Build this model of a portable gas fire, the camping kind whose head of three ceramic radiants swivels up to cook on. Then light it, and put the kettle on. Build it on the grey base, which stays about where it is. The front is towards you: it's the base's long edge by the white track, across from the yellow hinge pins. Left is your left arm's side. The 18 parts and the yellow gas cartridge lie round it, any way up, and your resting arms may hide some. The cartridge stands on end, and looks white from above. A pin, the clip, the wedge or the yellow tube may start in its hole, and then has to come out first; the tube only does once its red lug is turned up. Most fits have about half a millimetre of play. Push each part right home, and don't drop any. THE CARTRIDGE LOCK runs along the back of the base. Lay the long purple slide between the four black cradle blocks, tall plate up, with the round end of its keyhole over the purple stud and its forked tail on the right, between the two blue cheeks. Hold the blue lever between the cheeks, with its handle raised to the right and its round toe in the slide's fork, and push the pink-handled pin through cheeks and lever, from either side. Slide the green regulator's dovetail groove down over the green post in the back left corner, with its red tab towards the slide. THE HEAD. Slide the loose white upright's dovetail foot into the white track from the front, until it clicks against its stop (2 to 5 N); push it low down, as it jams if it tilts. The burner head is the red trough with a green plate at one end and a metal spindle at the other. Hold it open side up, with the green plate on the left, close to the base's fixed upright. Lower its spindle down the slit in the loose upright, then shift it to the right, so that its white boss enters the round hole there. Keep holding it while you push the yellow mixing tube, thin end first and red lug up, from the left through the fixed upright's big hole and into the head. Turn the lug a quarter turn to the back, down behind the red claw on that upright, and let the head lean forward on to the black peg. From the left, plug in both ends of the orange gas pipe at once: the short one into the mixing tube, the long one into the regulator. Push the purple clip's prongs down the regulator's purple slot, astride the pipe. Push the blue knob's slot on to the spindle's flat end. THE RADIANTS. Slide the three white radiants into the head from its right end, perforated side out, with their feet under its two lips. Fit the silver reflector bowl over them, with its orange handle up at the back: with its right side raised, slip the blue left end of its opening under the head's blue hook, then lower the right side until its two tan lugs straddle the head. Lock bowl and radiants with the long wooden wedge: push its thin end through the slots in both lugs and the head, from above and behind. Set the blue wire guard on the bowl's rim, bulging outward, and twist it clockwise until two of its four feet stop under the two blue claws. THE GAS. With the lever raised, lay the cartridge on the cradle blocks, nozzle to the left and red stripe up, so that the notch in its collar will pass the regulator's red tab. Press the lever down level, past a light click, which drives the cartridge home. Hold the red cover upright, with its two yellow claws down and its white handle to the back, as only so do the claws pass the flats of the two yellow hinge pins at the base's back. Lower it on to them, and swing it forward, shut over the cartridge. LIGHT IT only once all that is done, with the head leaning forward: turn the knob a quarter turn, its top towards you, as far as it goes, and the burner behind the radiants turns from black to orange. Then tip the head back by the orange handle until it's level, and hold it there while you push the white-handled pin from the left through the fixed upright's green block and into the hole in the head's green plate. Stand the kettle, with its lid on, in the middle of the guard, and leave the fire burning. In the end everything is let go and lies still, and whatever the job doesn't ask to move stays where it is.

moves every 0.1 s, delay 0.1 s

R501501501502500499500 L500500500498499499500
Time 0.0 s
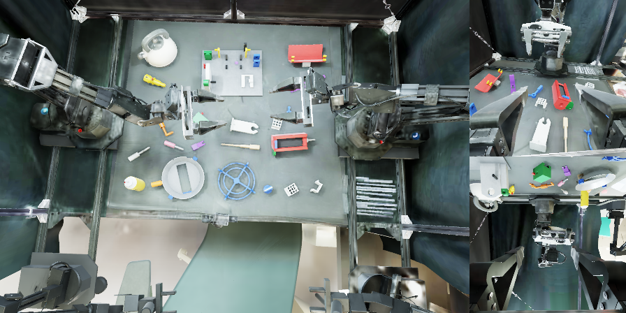C580 R525700323403525497502499400064 L496703320600503508508490401064

R501503501504500499500 L500500500496499499500
R503505503508501497500 L501500500492498497500
R504506504511501496500 L502499499488497496500
R507506505514502495500 L504500500484496495500
R509507508516502495500 L506500500482496494500
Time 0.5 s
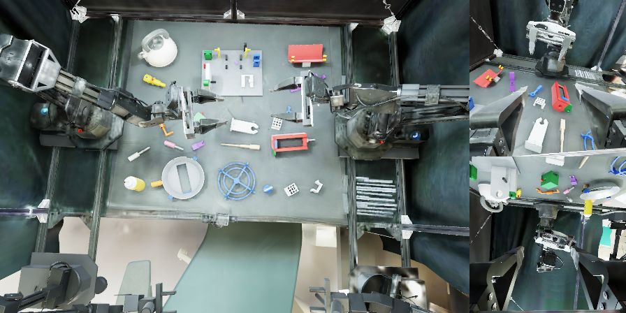C580 R526703325405530502501511401064 L496704321599502511512479403064

R513509510516502493500 L509499502482495494500
R515510513516503492500 L512497502482494493500
R518512516516503490480 L514497502481494492500
R520514518516504489480 L515498503481495492500
R522516520515504488488 L517499504481495492500
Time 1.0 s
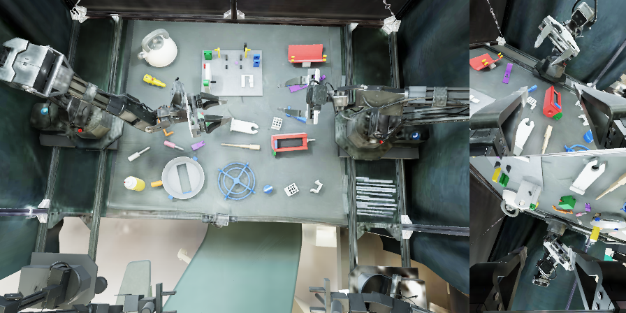C580 R532707330409538514500533406056 L498707323598500519517455413064

R523518521514503487500 L518499505482495492500
R525519523511504485500 L519500506482494492500
R527520525508505484500 L520500507482494492500
R528521527504507483500 L522501509481495493500
R528522527502508483500 L522500510481495493500
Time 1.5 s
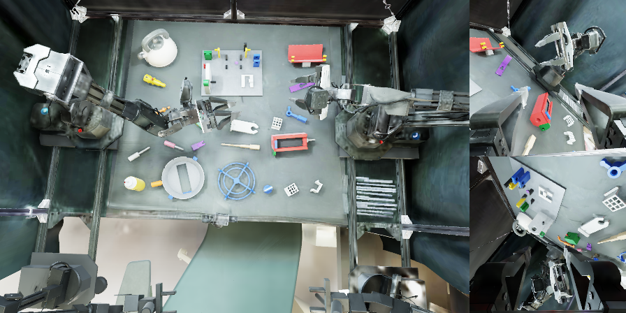C580 R544715341422555530507556417044 L506711325596499529519428434064

R518514518500506489500 L516498508488496495500
R517513517500505489500 L516498508488496495500
R520515520501505485500 L520500508486495493500
R516511518500505488500 L516499508489496495500
R516510519499505487500 L517498509488496494500
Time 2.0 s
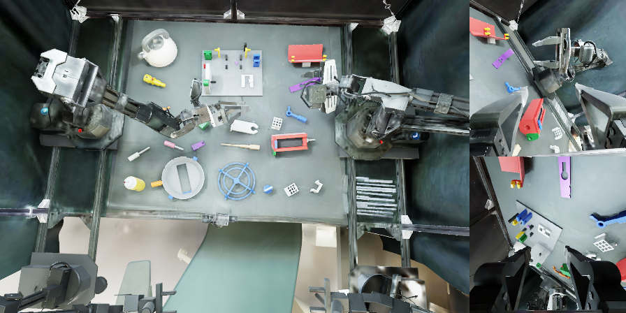C580 R554724349439570537514555418044 L512714329594501535519414453064

R518512522497504485500 L521499510485495493500
R522514526494505482500 L525501512482494493500
R523515527492506482500 L526502513482494493500
R521514524489504483500 L526501513482494492500
R519513522487503485500 L526501513481494492500
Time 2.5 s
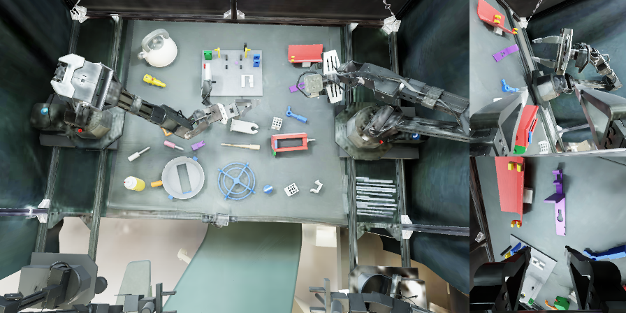C580 R565732358462586533524544413044 L521718333591505542516404477064

R517512520485502488500 L526501513481494492500
R515510519484500490500 L527501513482494493500
R512508516483498493500 L526501513482494493500
R510507513483497496500 L526500512481494492500
R507504510484496500500 L525499512481495492500
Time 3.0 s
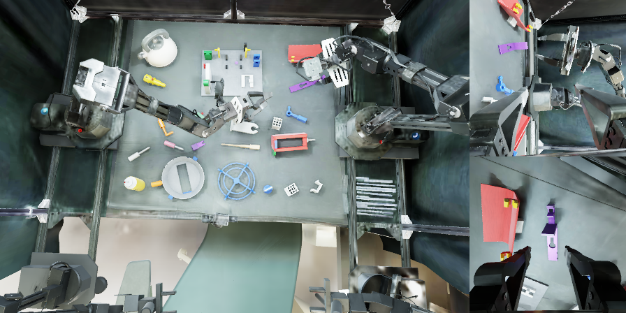C580 R573738364478597510532517407044 L531724338587511549509401506064

R504501508485495502500 L525497512481495492500
R501499505489496503500 L525498512481494492500
R499498504493497503500 L524497511482494492500
R498497503497499502500 L524496510482494491500
R498496503 L523495510481494491500
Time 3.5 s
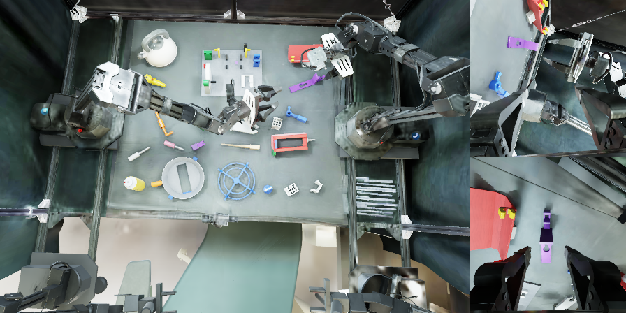C580 R575740366477597491538501407044 L540730342583520552500406535064

R498496503 L521494511481494492500
R498497503 L520492511481494492500
R498497503 L519491509481494491500
R499497502 L518491507482495491500
R499498501 L514489505488497493500
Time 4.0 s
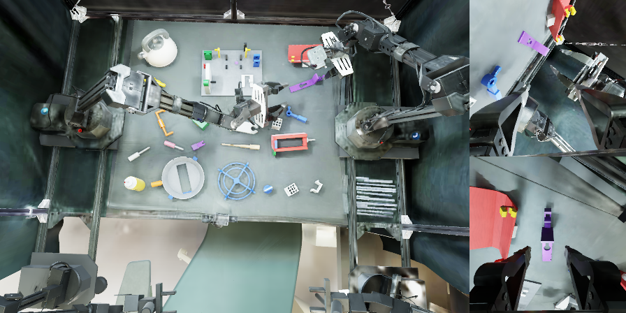C580 R575739366476597491538500407044 L547734346579529553489421560064

L512486504489497493500
L512485505488496493500
L511485504488496493500
L511485504485496492500
L511485504483495491500
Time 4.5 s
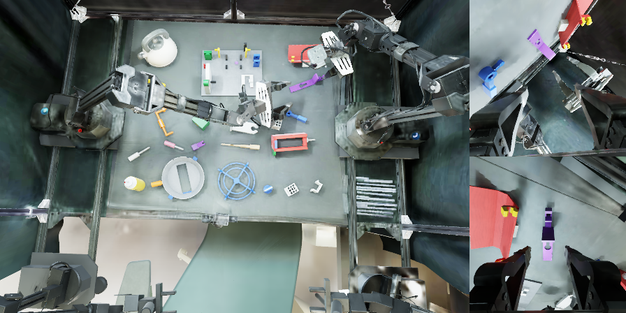C580 R574739367476597491537501407044 L550736347578535552482434573064

L510484504483495491500
L509483504484495492500
L508482503488496493500
L507482501491497493500
L507482501495499494500
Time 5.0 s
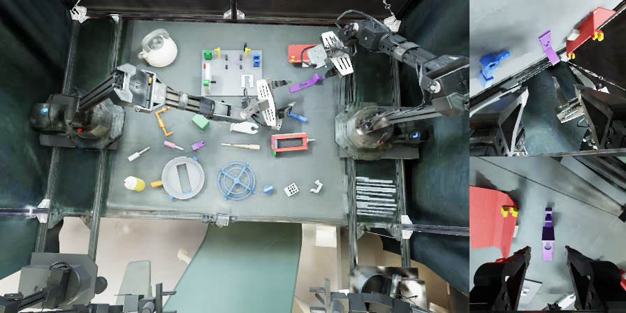C580 R574739367476597491537501407044 L551737348576542549472452583064

L506481501498500495500
L506481501499500496500
L506480501500500496500
L506481501500500496500
L504483501500500497500
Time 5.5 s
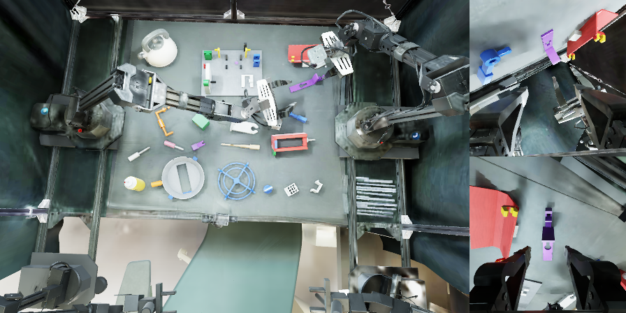C580 R574739367476597491537501407044 L552737348576543549471455585064

L503487501
L502488500
L501490501
L501492500
L501495500
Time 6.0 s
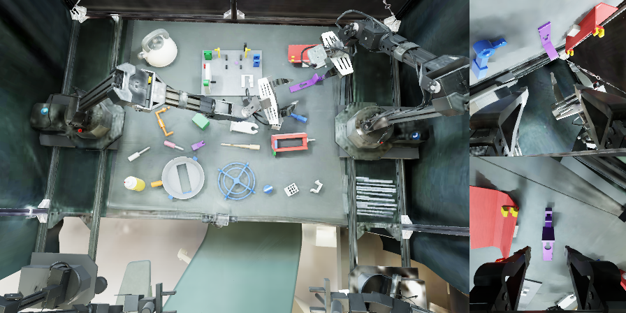C580 R574739367476597491537501407044 L553734349577541549470456585064

L500496500
hold
hold
hold
hold
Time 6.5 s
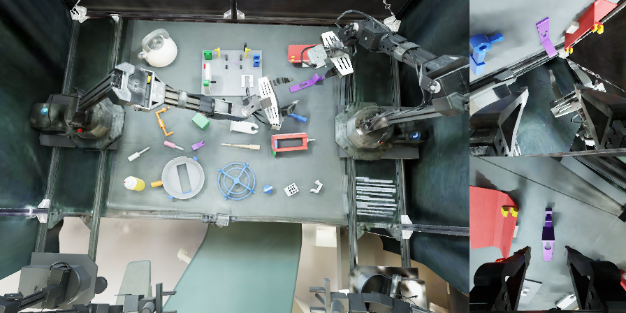C580 R574739367476597491537501407044 L553733349577540549470456585064

hold
R500502500
R500505500
R499510499
R499516497499501499500
R499520495
R499520492
R499518492 L500502500
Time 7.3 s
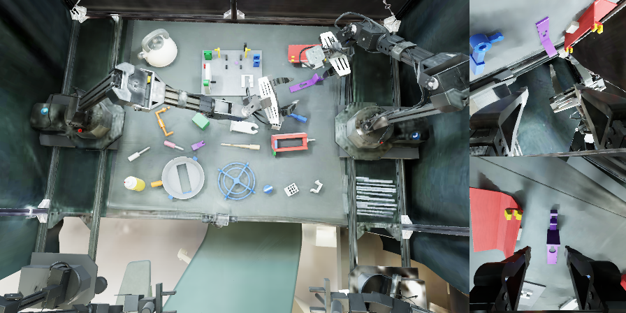C580 R573742368475597494536503407044 L553733349577540549470456585064

R500515492 L500502500
R500514492497500499493
R499514491497500499493
R499514491
R500512491
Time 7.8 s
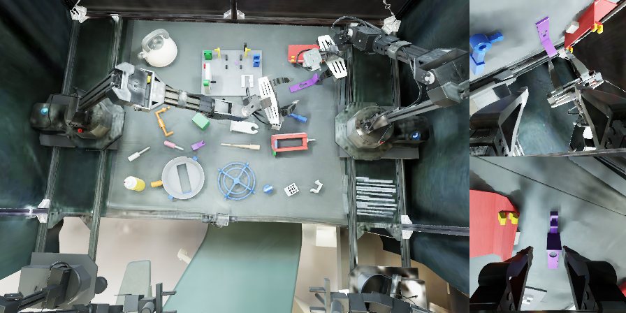C580 R573746368475597494535503406038 L553733349577540549470456585064

R501510492
R502508492
R502507492
R502507492498498499500
R502507492
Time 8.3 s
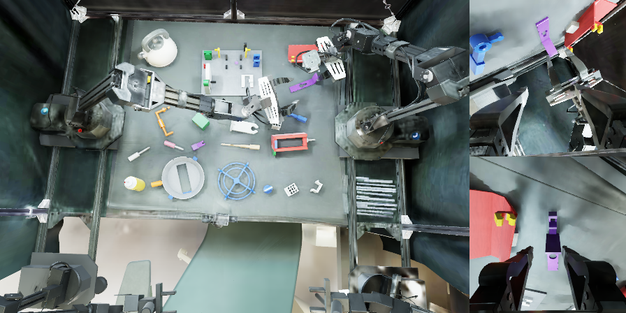C580 R572747368475597494535503406038 L553733349577540549470456585064

R502506492
R501504494
R500503497
R500502498
hold
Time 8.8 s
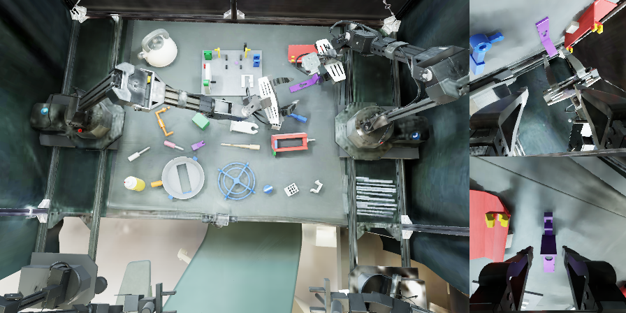C580 R572749366476597492536501407038 L553733349577540549470456585064

hold
hold
hold
R500499500500500500462
R500499500500500500462
R501500499500500500477
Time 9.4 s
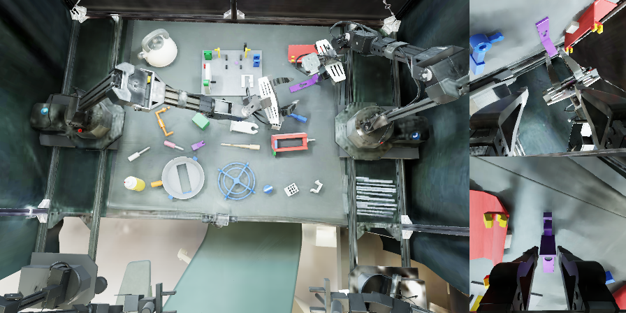C580 R572749366476597492536501407023 L553733349577540549470456585064

R501500500500500500480
R500500500500500500480
R500500500500500500480
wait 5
R505497497 L496498500500499500500
R509495493 L493495500500498500500
R517487486500501500490 L481489501500495500500
R523480481 L471481502499493499500
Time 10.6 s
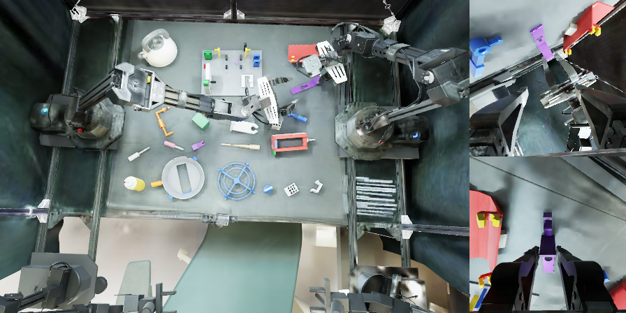C580 R574748363476597491537500407021 L551733350576541551468455584064

R518484486 L477482501499494499500
R511484489501504500490 L474484500500495499500
R507482489500505500490 L466487503500494499500
R506481488500505500490 L465486504500495499500
R497481493500506500490 L464488506500495500500
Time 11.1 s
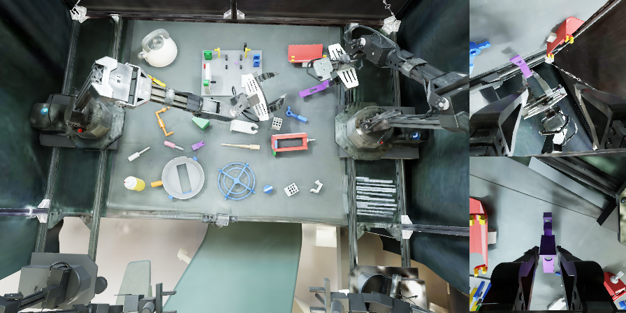C580 R579740357475597492533501406021 L540728352571541558460456580064

R487481498500507500490 L461490507500495500500
R482481501501505500490 L462492507500495500500
R474481508502504501490 L461494508500494500500
R468482512502505501490 L459495509500493500500
R467484513501505501490 L461496508500494500500
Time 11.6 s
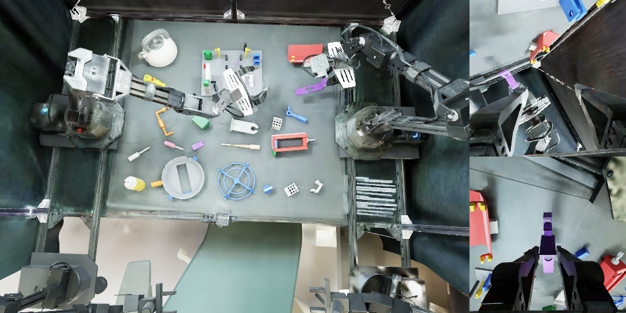C580 R574734355475597493524499403021 L524724357566540564452457577064

R465486515501504501490 L464497507500494500500
R462487518502505501490 L466499507500493501500
R464488517502504501490 L471500505500494501500
R463490517502503501490 L479502503500495501500
R461490520502504501490 L485503501500496501500
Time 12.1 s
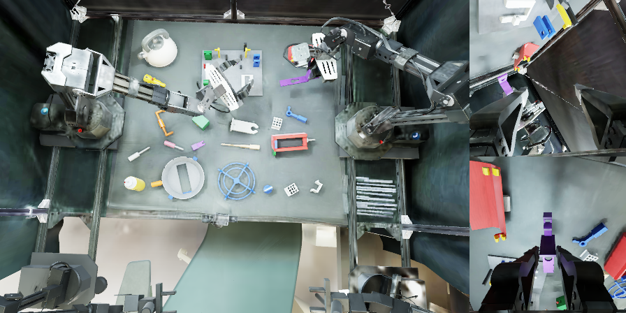C580 R560730360475597495517499402021 L511722361559540570445457571064

R461490520502504501490 L488503500500497501500
R460491520502504502490 L491503499
R459492521502504502490 L494503498
R460492520502504502490 L496504498
R460492520502504502490 L497504498
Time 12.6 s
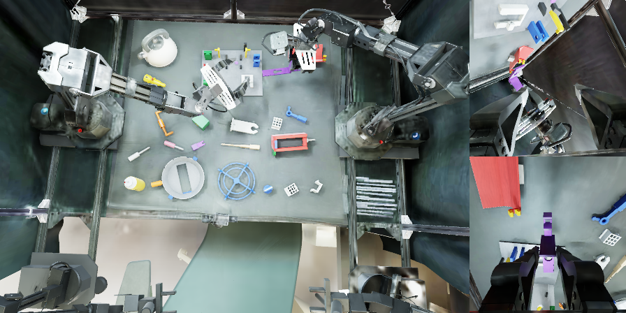C580 R547728367475597496512499401021 L508721362557540572443456569064

R458492521501505502490 L497504498
R462492519502504502490 L497503498
R462493519502504502490 L498502499
R460494520502505502490
R463495519502504502490
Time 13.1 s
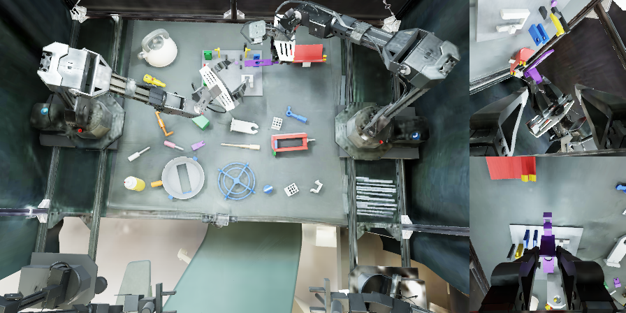C580 R530728375475597498504499400021 L507722362557540572443456569064

R467496517502503502490
R472497515502502502490
R475497513502502502490
R479497512502502503490
R485495509502501503490
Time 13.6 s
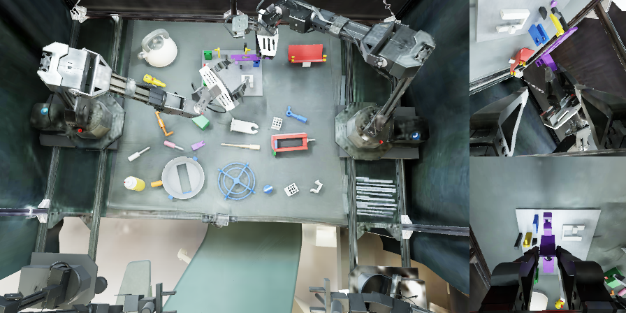C580 R519731380476597499501499400021 L507722362556540572443456569064

R487495508502501503490
R487496507502501503490
R488496507502501503490
R488496506502501503490
R488496506502501503490
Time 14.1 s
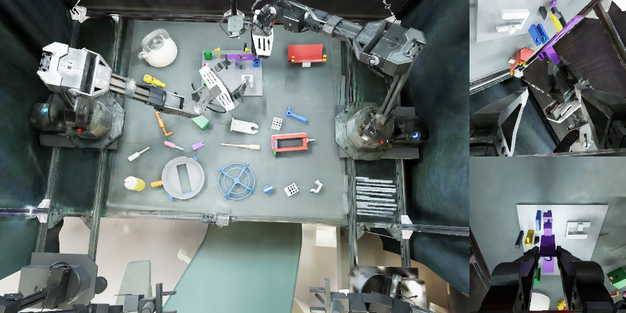C580 R517733382476597499500499400021 L507722362556540572443456569064

R490496506502501503490
R491495505502501503490
R493493505502501503490
R493492504502501503490
R494491504502501502490
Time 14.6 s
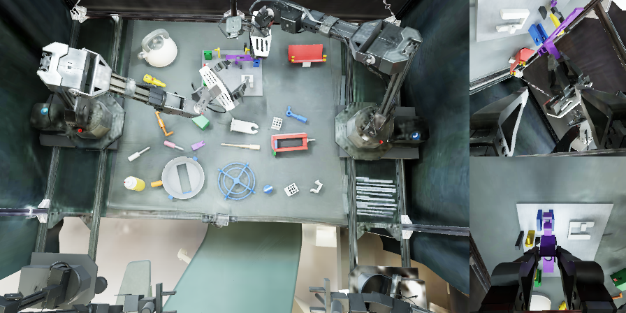C580 R515735382476597499500499400021 L507722362557540572443456569064

R494491504502501503490
R494490504502500503490
R494491504502500502490
R495491504
R497494502
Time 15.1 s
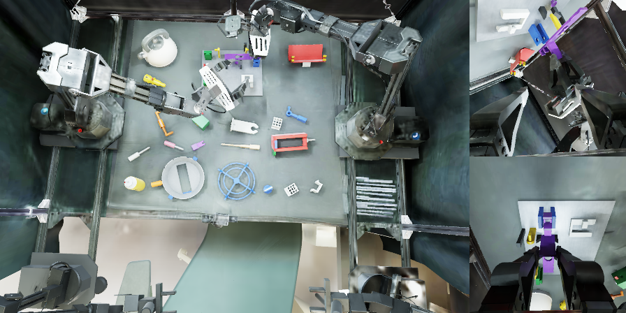C580 R514734383475597500500500400021 L507722362557540572443456569064

R499495501
R499496501
R499497500
R500498500
R500498500
R500498501
R500498501
R500498501
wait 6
R500501499 L500500500499498498500
R501502499499501500490 L501500499498497497500
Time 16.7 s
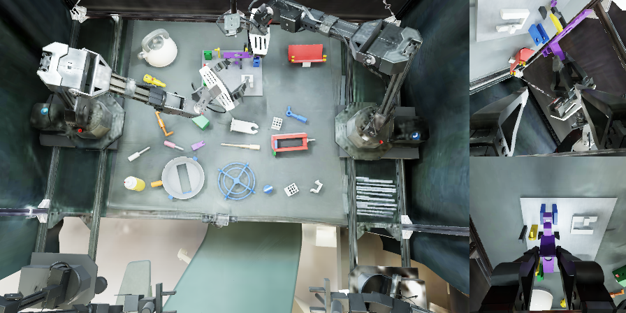C580 R514733383474597501500501400021 L507722362556540572443457569064

R501504498 L501501498495494494500
R502505498 L502502497493491491500
R502506498498501500490 L504504497492489489500
R503507498 L505506496491488489500
R504507498 L506506495491488488500
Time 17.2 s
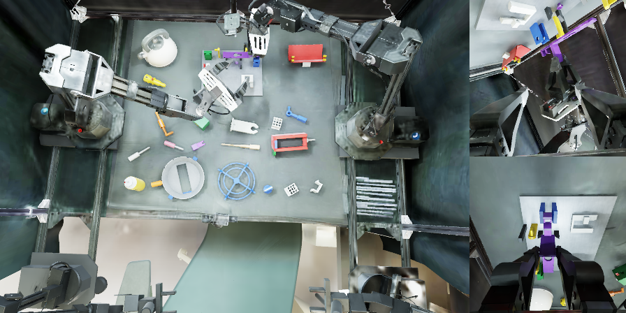C580 R513733383473596501499501400021 L506722361553540575430470565064

R504507499 L506507494490487488500
R505507499 L506508493490487488500
R505507499 L506508492491487488500
R504506499 L507508491491487488500
R503504500 L508508491490487488500
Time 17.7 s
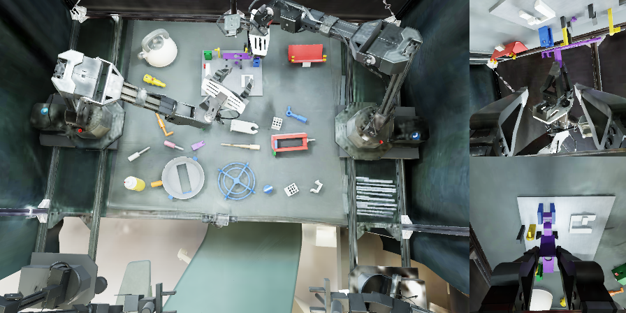C580 R513734383473596500499500400021 L508724359545542579415494552064

R502503501 L508508491490487488500
R501502501 L507508491490487487500
R501502500 L507509491490487487500
L508509491491487487500
L507508492490487488500
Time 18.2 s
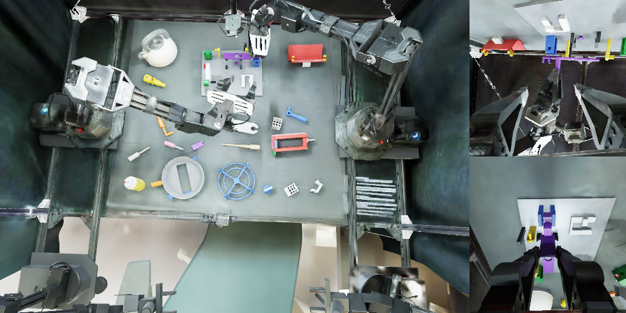C580 R514734383473596500499499400021 L510726355538546581407517533064

L507507492491488488500
L505505494493492492500
L505506494493491491500
L506505494492489489500
L506506493491488487500
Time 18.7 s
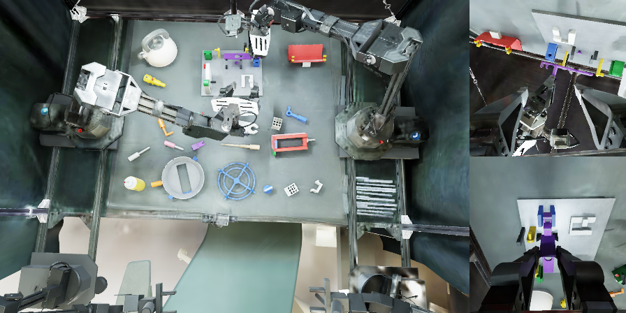C580 R514734383473596500499499400021 L511728353532550581407534515064

L506506493490487487500
L505505496491488488500
L504503496491489489500
L504503497493492492500
L504502498495494494500
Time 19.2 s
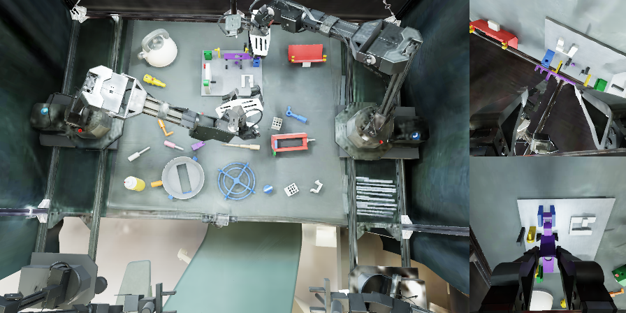C580 R514734383473596500499499400021 L512730351527555579413549496064

L503502499497497496500
L503501500499499498500
L503501500
L503501500
L503501500
L502501500
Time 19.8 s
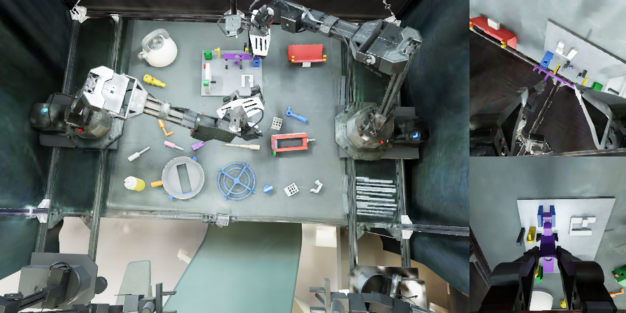C580 R514734383474596500499499400021 L512730350526556578415552490064

L502501500
hold
hold
hold
hold
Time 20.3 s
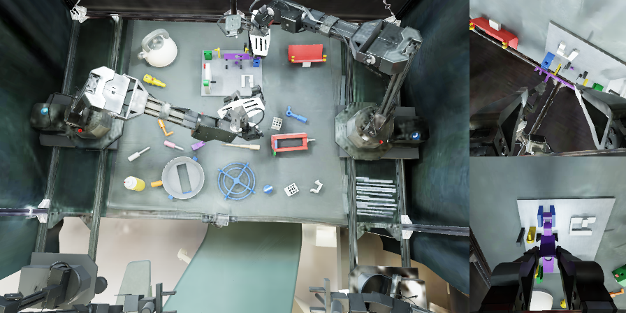C580 R514734383474596500499499400021 L513730350526556578416553490064

R500501500
R500502501
R500503501
R500504501
R500503501500499499490
R500503501
hold
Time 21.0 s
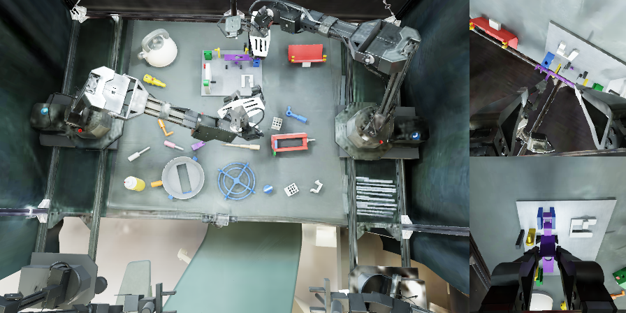C580 R514736383474597499499499400021 L513730350526556578416553490064

R499498502
R499498502
R499498502
R498498502
R498498502
R498498502
R498498501
hold
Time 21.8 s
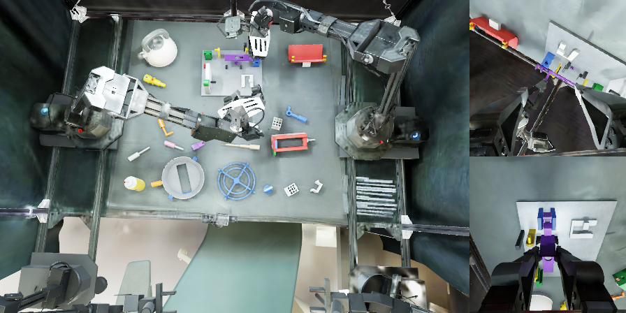C580 R514736383475597499499499400021 L513730350526556578416553490064

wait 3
R500502500
R500503500
R501505500
R500505500
R500508499
R501509499
R502511499
